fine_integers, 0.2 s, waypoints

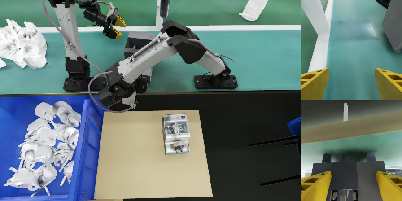R -10 74 48, 69 -10 -72, 17 98 3, 70. L 312 150 61, -15 -89 -43, -99 16 0, 69. Camera -447 11 691, 46 -1 -89, -2 -100 0
-957,7443,4843,2189,23588,-492,6972,31216,14995,6087,13816,-16289,8653,6904

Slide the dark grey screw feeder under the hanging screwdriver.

4106,6742,5855,2062,22446,-915,7036,31223,14995,6085,13815,-16290,8655,6946
